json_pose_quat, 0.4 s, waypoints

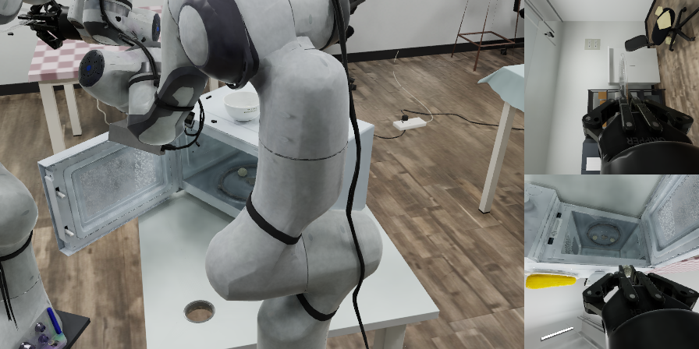R 452 105 288, 76 -15 -63, 21 98 1, 19. L 497 525 478, -2 100 -1, 0 -1 -100, 9. Camera -612 -411 852, 82 25 -52, 30 -95 0
{"right": {"position": [0.452, 0.105, 0.288], "rotation": [0.426, 0.096, 0.899, -0.039], "gripper": 0.019}, "left": {"position": [0.497, 0.525, 0.478], "rotation": [0.704, -0.710, -0.009, 0.007], "gripper": 0.009}}

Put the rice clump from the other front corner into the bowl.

{"right": {"position": [0.552, 0.006, 0.388], "rotation": [0.320, 0.175, 0.929, -0.063], "gripper": 0.000}, "left": {"gripper": 0.000}}
